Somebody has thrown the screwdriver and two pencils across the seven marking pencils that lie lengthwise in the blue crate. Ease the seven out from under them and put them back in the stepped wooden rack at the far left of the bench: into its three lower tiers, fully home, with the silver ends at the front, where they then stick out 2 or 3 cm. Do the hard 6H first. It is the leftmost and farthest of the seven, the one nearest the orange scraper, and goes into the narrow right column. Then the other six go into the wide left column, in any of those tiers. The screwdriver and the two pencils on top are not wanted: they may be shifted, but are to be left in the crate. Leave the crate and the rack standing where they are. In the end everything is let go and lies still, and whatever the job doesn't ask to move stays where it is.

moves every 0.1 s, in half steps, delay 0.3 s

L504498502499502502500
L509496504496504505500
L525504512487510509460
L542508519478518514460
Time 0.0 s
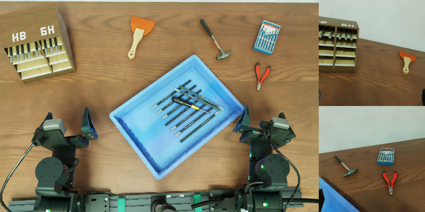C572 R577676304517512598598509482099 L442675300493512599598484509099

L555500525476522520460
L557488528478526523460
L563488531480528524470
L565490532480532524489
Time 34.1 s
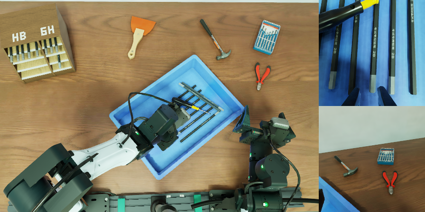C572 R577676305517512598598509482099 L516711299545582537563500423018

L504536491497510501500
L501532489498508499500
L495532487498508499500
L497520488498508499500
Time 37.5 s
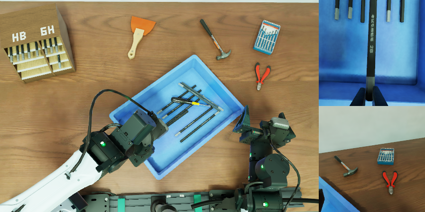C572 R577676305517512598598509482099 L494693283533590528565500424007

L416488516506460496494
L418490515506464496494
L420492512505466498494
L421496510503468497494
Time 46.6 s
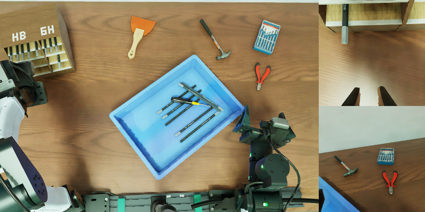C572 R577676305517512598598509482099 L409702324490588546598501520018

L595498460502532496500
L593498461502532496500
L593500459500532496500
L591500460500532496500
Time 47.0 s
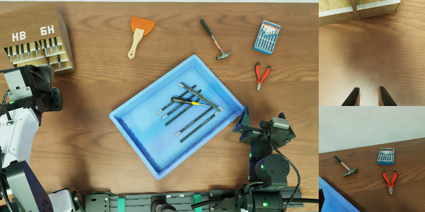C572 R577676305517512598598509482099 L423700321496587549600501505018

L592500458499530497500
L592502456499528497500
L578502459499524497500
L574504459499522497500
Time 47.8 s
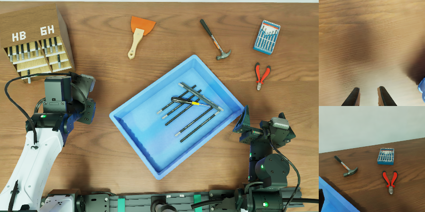C572 R577676305517512598598509482099 L452696314514585551596501472018

L569514459498520499500
L569518464497518501500
L569522464497518501500
L567528465495516502500
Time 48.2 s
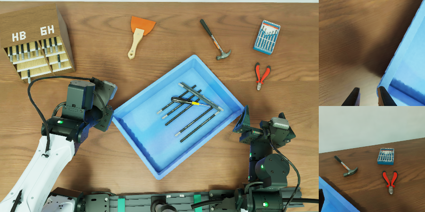C572 R577676305517512598598509482099 L466695309523584549590500457018

L566526466496516500500
L568518472497516501500
L570508477503516499500
L543504487503510499500
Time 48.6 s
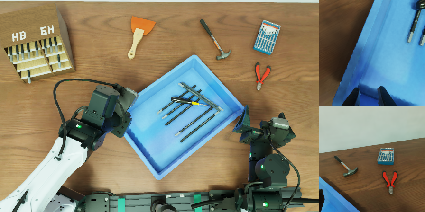C572 R577676305517512598598509482099 L480696305530584546583500445018

L547502489503510499500
L559500485503514499500
L575500481503518497500
L577498485503518497500
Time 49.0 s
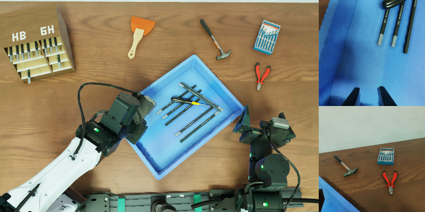C572 R577676305517512598598509482099 L491698302535584542577500436018

L578500483503518497500
L576502484503518497500
L554504487502512496500
L536504494501506498500
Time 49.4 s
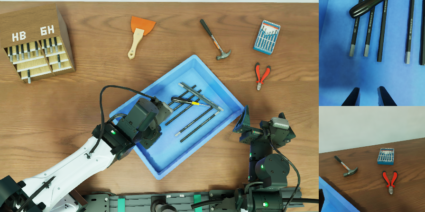C572 R577676305517512598598509482099 L504699298541583538569500427018

L517516492500502500500
L508528488499500502500
L503534488
L498540486496498505500
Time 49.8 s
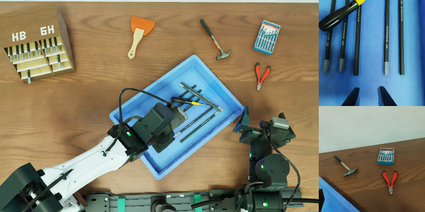C572 R577676305517512598598509482099 L513701296544583535562500422018

L492546483495498506500
L493546481496498505500
L488536483498498505500
L490532484498498505500
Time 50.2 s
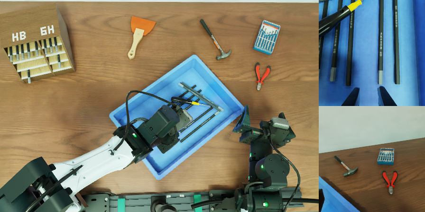C572 R577676305517512598598509482099 L516703296546581536562500421018

L494528489
L497528488497500503500
L496528489
L497526492499500502500
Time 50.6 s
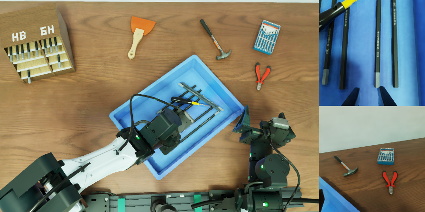C572 R577676305517512598598509482099 L518706295546581536562500421018

L497526492
L492524490
L485520489
L487516490
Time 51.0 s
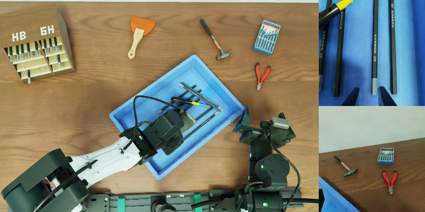C572 R577676305517512598598509482099 L520708295547580536561500421018

L487516490
L487516490
L487516490
L490510493
L495504498
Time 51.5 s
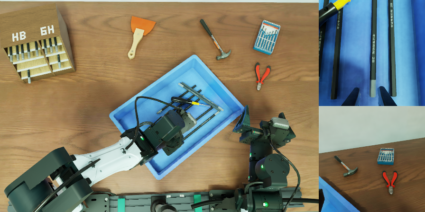C572 R577676305517512598598509482099 L520709295547581536561500421018

hold
hold
hold
L498502499
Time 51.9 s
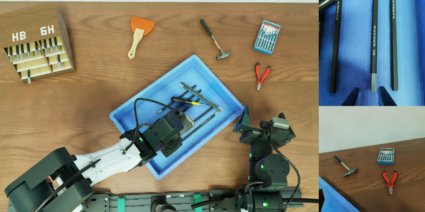C572 R577676305517512598598509482099 L519711294545582535562500421018

L501504498
L503518499
L507530499
L502540496
L498542495
L494536493
L491536491
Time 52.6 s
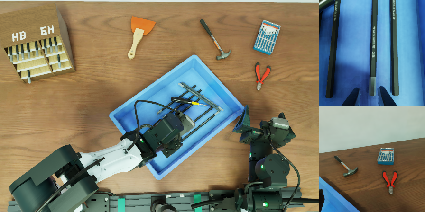C572 R577676305517512598598509482099 L520714294546581536562500421018

L491526491
L493520492
L493520492496500505482
L493520492496500505482
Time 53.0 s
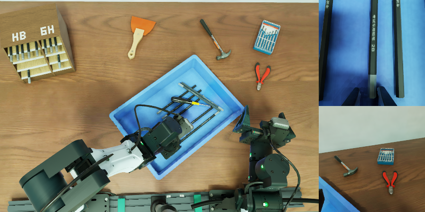C572 R577676305517512598598509482099 L519718294547580537562500421018

L494518489494502504494
L494518489494502504494
L494518489494502504494
L507492499496502500494
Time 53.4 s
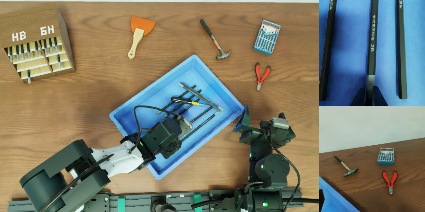C572 R577676305517512598598509482099 L519718294546580538562501422007

L520468509499502497494
L525458512
L528440515498502499494
L533426519496502500494
R496496500499498497500 L534414518487502509494
R491492500498494495500 L536408517482504516494
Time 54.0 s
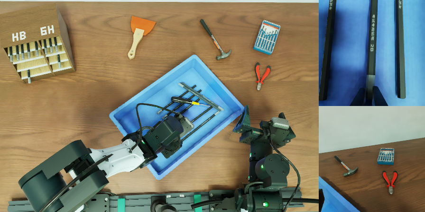C572 R577676305517512598598509482099 L519717294544582536562501422007

R483496499489488486460 L519410502478502519494
R473496496481482478460 L504422491478502519494
R469492497479478473460 L481454474482502511494
R464488497481476469460 L470474464489502504494
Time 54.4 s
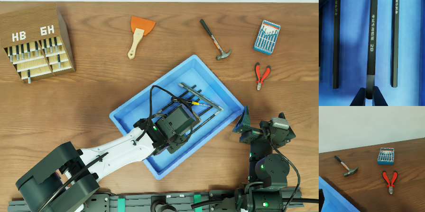C572 R577677304516514598598508483089 L519707295531592526562502422007

R470490497486478474469 L472482465493502497494
R470492497485476471488 L460482458496502494494
R467494496481474469500 L454486452497502492494
R462496496478470466500 L446476449501502489494
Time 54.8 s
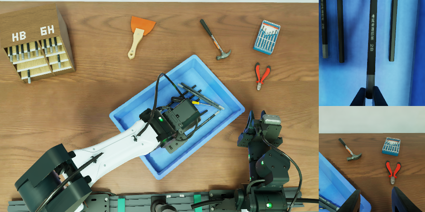C572 R573679304509525596600495492024 L515702291520596517562501421007

R460494495478468466500 L450462451504502486494
R462494496481466465500 L463442465513500475494
R462494496481464465500 L469432477520500470494
R460496495481462465500 L463444494519490473494
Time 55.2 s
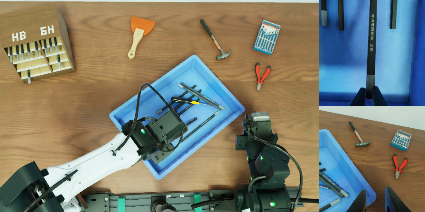C572 R569681303502537593598481506017 L505701283521596518562501421007

R460496495480462467500 L454460510516480479494
R460496495482460468500 L437484517508468488494
R460494495484460468500 L423496520502462495494
R460496497485458469500 L417498519501460498494
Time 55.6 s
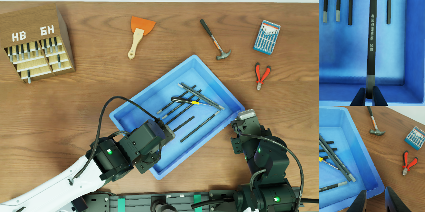C572 R564683301494551586591467525017 L499692279534590528563500422007

R460494497485458471500 L415500518500460500494
R460496495485456471500 L415500518500460500494
R460496495484456473500 L415502518500460500494
R460496497486454474500 L416504515500464500494
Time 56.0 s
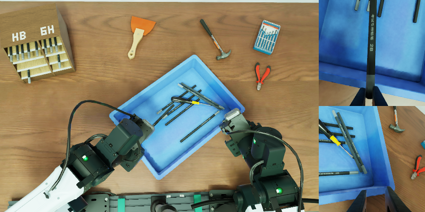C572 R559685300488563577578459546017 L487691282531588536577499436007

R460496497486454474500 L422506513500468500494
R460496497487452476500 L422508513498468499494
R460496497487452476500 L424512513498470499494
R458496496486452478500 L424514512498470499494
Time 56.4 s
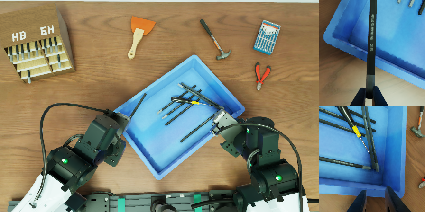C572 R554687299483574565561456566017 L472691285521588543590500456007

R459498494488452479500 L428516509499472497494
R458498496487452481500 L430518510499474497494
R459498494487450481500 L431518510499474497494
R458496496486448483500 L433518511497474497494
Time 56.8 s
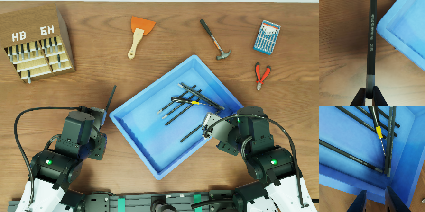C572 R549689297480583552538458582017 L458694288510588547598501479007

R458498496485448484500 L431518512497474497494
R458496496486448487500 L431518512499474497494
R456498495486448487500 L432516513499474497494
R457500493485448489500 L432508519502474496494
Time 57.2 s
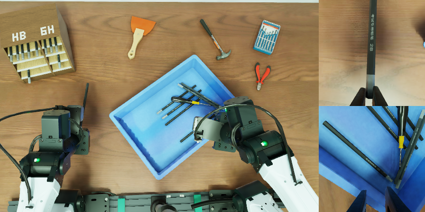C572 R544691296480591536513466593017 L444697291499588547600501501007

R459500494487448490500 L428498527505474498494
R467498496491460496500 L452490522507486499494
R469498497491462496500 L470484522507494499494
R468498494489460495500 L478480525509498500494
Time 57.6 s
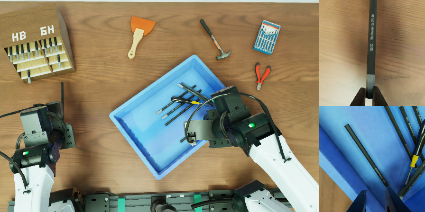C572 R539693295482596521488476596017 L430700293490589545598501521007

R463504494485456495500 L476478529509500500494
R466508493485456495500 L472474531509502500494
R468514494486458498500 L471470535511506501494
R472516494486460498500 L472468538511508501494
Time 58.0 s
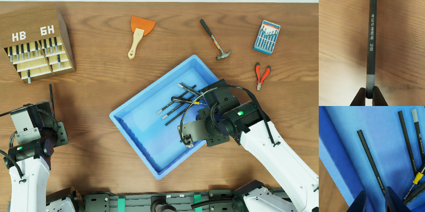C572 R535694294484598511469484594017 L425702294486589543596501529007

R475518493486462498500 L474468537511508501494
R477518494487464499500 L474470539510508502494
R480510495493474501500 L481470533510508502494
R484508497495480502500 L480470530510508502494
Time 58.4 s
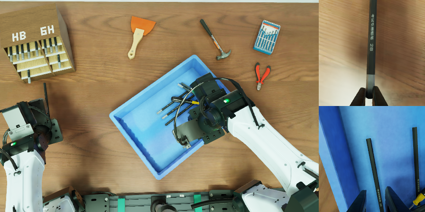C572 R532697294487599500452494588017 L420703296486590542595500530007

R486508498495484502500 L480470530510506502494
R485512500495486502500 L477470531510506502494
R485506500495488502500 L483470527511506501494
R487506499497492503500 L485476524509504500494
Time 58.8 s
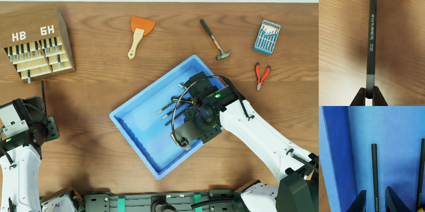C572 R531700293489599494443498582017 L418703297486590542596501530007

R488506497498494504500 L487480523507504499494
R492512494497494503500 L486486522504504500494
R493512492497494503500 L487482523506504501494
R494512489495494502500 L487476523508504502494
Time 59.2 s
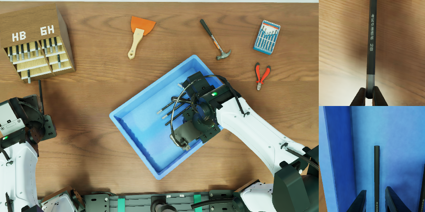C572 R531702293490599492440501580017 L416703298486590542595501530007

R495510487495496502500 L489472524510504502494
R495510487493496501500 L489472524510504502494
R496510485493496501500 L490472522510504502494
R495510487493496501500 L490472522510504502494
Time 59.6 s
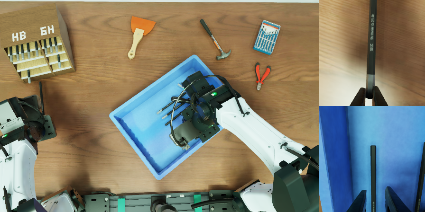C572 R530702294490599493440499580017 L415704298487591540595500530007

R497508488495496502500 L494478519509504500494
R500508491 L497486512506504501494
R501504494 L499494506
hold
hold
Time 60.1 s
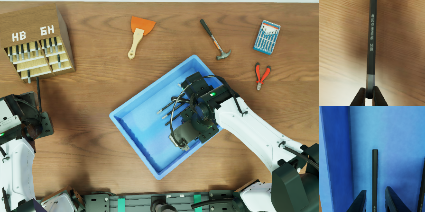C572 R530703293489599491439501579017 L414701300487589543596500529007

hold
hold
R500504500 L499496511501496498494
R500506500 L499494522500494496494
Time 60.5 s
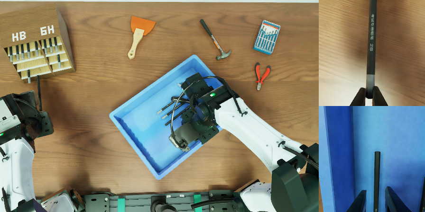C572 R530703292489599490438501578017 L414701301487589544596500528007

R500520500 L495502526496494494494
R498534499499498497500 L493514521491494496494
R499542497 L494516522491496496494
R499544497 L495510524492496498494
R501544503 L490508535497496501494
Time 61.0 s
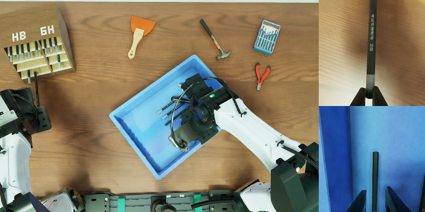C572 R529706293488599491438500578017 L412700304487589544596499529007

R505544504502498496500 L490512542501496503494
R506540501 L486520549503496503494
R507534499 L487524551501494503494
R509532495 L487526553501494503494
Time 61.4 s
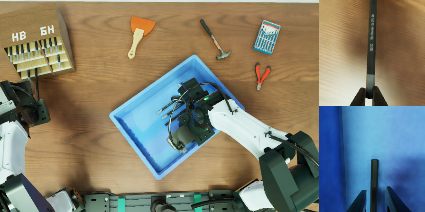C572 R528713293489599490437500578017 L411701310489589543596498529007

R511532494 L486526555502494505494
R511522494 L488524545500494504494
R511518494 L491520533497494503494
R510518492 L492516527497494503494
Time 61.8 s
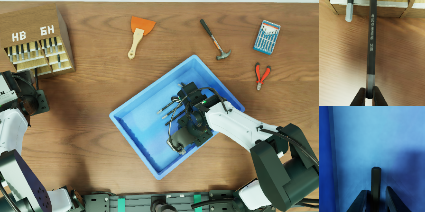C572 R529719293488599491437500577017 L408704320487587548596498529007

R509518491497500497500 L491514529499494502494
R509518491497500497483 L489516539497496501494
R509518491497500497483 L489520548494496499494
R505518494497500497493 L492518547493496501494
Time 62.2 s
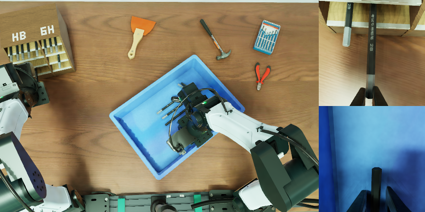C572 R529719293488599491437499577017 L406705327486586549596499529007

R505518494497500497493 L495518535493496501494
R505518494497500497493 L498518519493494501494
R505518494 L497518512493494501494
R496496509500502500493 L501518503494496499494
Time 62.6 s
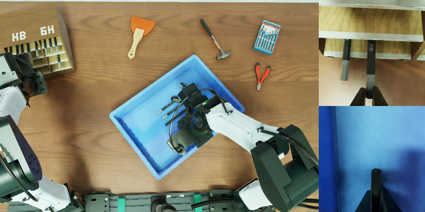C572 R529719292488599491437499577007 L403706335486585550596499529007

R489474524503502503494 L500514500
R488460527499502511493 L500512500496498500514
R486446531498502519494 L502510501496498500511
R490432526489500530494 L502512501496498500508
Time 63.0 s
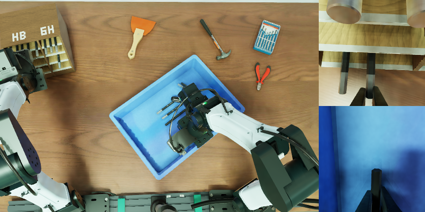C572 R529719292488599491437500577007 L403707338486586549596499529007

R493420525483500536494 L503514497
R476416513483498543494 L502514495
R461422498483496543494 L502508495
R447448471486496531494 L503504497
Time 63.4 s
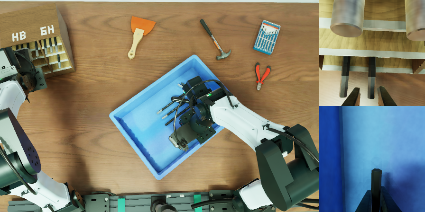C572 R529713293482597483438502578007 L402707338486586549596499529018

R439470459491500520494 L503504497
R452480465495504511494
R448486459495508506494 L502504490
R444488459498510504494 L505504485
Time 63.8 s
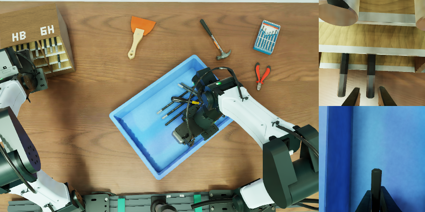C572 R525705290467590471436501577007 L402708338486587548596499529018

R435468464506510501494 L511498472
R435446475512512497494 L514494460
R454448494514514498494 L512490464
R470436508521518488494 L515472456
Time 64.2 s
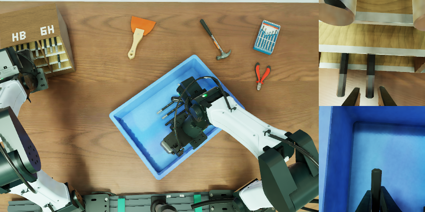C572 R516705283466589469434500575007 L403708338486587548595500530018

R480422515527518479494 L520464441
R476430529523528478494 L533462438
R477450546517540481494 L539462449501502503500
R477470560506554487494 L546470457
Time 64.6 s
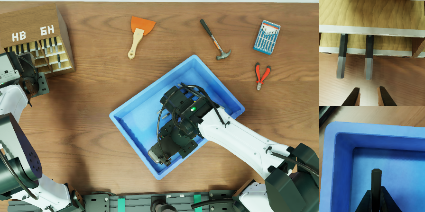C572 R509700277470592473434500575007 L405707333486587547595499530018

R474482563497560492494 L552478462501504503500
R470484565495562496494 L553480467
R467482566494562499494 L551480466501504503500
R465480572495564502494 L549482465
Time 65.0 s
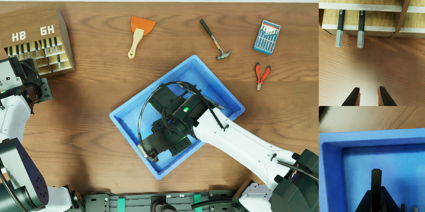C572 R505694281475595483446501584007 L411701326486587547596500528018

R465480572495564502494 L549482465501502503500
R466480570495564502494 L549482465503502503500
R466480570494564504494 L547482464503502503500
R467480573492564503494 L545484464503502503500
